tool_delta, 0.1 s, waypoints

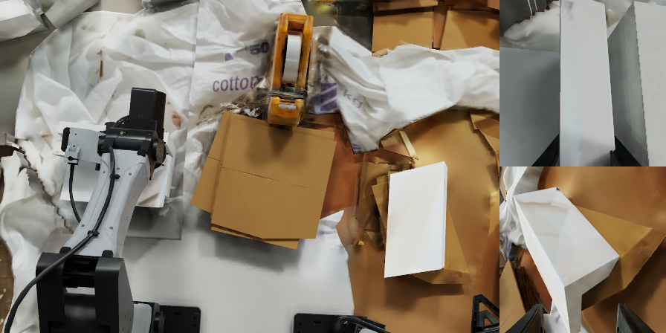R 377 795 -95, 0 66 75, 43 68 -59, 43. L -280 889 183, -64 76 15, 9 -11 99, 24. Camera 983, 0 98 17, 100 0 0

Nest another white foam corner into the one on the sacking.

R501500500500500500501 L494499504500498503507
